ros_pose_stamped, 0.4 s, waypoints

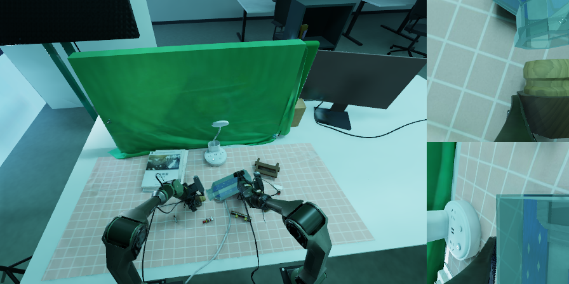R 427 -133 54, 73 3 -69, -66 -25 -71, 92. L 347 97 50, 14 -40 -91, -94 -34 0, 50. Camera -42 31 916, 66 -4 -75, -8 -100 -2
right_pose: {position: {x: 0.4267, y: -0.1328, z: 0.0539}, orientation: {x: -0.730, y: 0.557, z: -0.305, w: 0.254}}
right_gripper: {position: 0.0919}
left_pose: {position: {x: 0.3469, y: 0.0972, z: 0.0504}, orientation: {x: 0.799, y: -0.562, z: 0.175, w: 0.125}}
left_gripper: {position: 0.0497}

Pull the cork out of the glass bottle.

right_pose: {position: {x: 0.4267, y: -0.1327, z: 0.0539}, orientation: {x: -0.730, y: 0.556, z: -0.305, w: 0.255}}
right_gripper: {position: 0.0791}
left_pose: {position: {x: 0.3471, y: 0.1001, z: 0.0504}, orientation: {x: 0.801, y: -0.558, z: 0.179, w: 0.124}}
left_gripper: {position: 0.0371}
